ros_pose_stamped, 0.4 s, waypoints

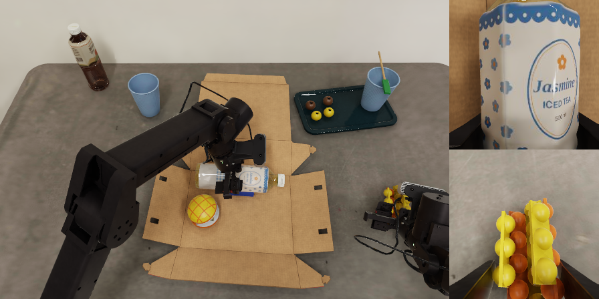R 304 -374 42, 68 -18 -71, -25 -97 1, 54. L 392 -18 26, -2 -24 -97, -100 7 1, 58. Camera 1 -4 718, 57 2 -82, 1 -100 -1
right_pose: {position: {x: 0.3045, y: -0.3742, z: 0.0421}, orientation: {x: 0.916, y: -0.115, z: 0.380, w: 0.051}}
right_gripper: {position: 0.0542}
left_pose: {position: {x: 0.3922, y: -0.0175, z: 0.0257}, orientation: {x: 0.678, y: -0.725, z: 0.082, w: 0.093}}
left_gripper: {position: 0.0579}

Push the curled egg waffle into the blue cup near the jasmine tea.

right_pose: {position: {x: 0.3043, y: -0.3742, z: 0.0419}, orientation: {x: 0.917, y: -0.115, z: 0.380, w: 0.051}}
right_gripper: {position: 0.0404}
left_pose: {position: {x: 0.3923, y: -0.0176, z: 0.0245}, orientation: {x: 0.677, y: -0.725, z: 0.082, w: 0.093}}
left_gripper: {position: 0.0719}
